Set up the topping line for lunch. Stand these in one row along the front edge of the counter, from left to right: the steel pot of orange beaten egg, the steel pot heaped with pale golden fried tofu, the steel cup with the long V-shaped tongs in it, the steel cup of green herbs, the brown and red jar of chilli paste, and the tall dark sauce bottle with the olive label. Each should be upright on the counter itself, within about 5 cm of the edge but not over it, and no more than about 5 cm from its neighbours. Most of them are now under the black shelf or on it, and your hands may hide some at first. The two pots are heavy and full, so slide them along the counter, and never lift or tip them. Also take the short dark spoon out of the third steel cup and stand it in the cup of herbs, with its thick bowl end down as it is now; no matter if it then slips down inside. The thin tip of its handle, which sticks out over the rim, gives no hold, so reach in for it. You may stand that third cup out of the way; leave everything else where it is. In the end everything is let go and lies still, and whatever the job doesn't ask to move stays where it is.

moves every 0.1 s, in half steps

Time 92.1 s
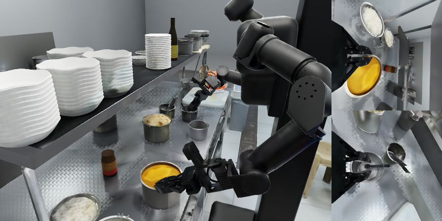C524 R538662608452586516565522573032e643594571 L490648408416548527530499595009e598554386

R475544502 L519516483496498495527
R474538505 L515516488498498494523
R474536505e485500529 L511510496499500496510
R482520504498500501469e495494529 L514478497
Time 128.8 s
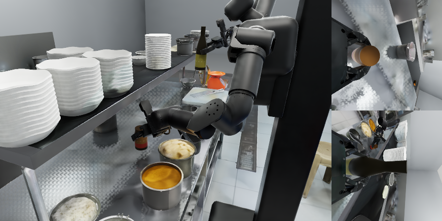C524 R546560605411537474471498596069e641471604 L463653507455566561581501559067e546580409

R522572484 L540498558500512500490
R524574483496498499490 L536498559500512500490
R524572483 L536498559502512499490
R522570484 L534498560502512499490e502520529
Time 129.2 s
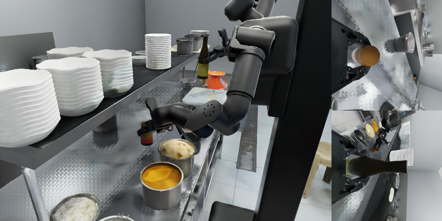C524 R550574603411537473470499595069e644482614 L470653518460566564585501552067e545582413

R521572482 L535498562500512500490e501522534
R523572481497498499490 L533496565501510497490
R523570481 L532496565502512499490
R523570481 L530498566500512500490
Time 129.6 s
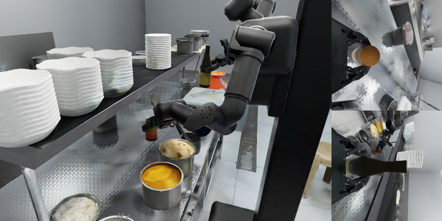C524 R554588601411537472470498595069e646495620 L475652530465566567589501546067e544585419

R522568477497498499490 L530500561500512500490
R522570477 L529496564502512499490
R522570477496496499490 L528498562500512500490
R522568477 L528500562500510500490
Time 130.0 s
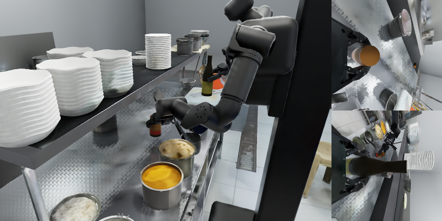C524 R559602599412537471468499595069e645508625 L481652541470566569592501539067e542587426

R520568478 L527498565500510500490
R519570476 L529498564499512498490
R519568476 L529496564502512499490
R517568477 L528496562502512499490e499512545
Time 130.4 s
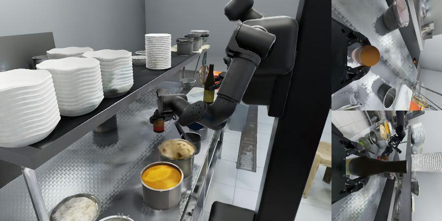C524 R562616597412537471468499595069e644521628 L485652553476566572595501531067e539589434

R515570478 L532498561500512500490e500512547
R515570476497496499490 L535496562499510498490
R511572477 L538492559500512500490
R507574478 L543488555500512500490
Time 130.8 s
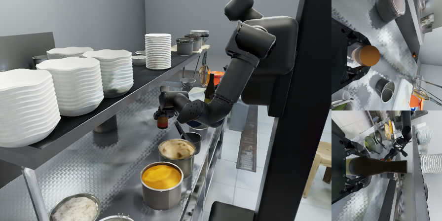C524 R563630596412537471468498595069e641535629 L492651564481566573597501524067e539591442

R507572478 L543490550500512500490
R507570478 L552486550502512499490
R506572481 L557482548502512499490
R506558481 L552484539500510500490
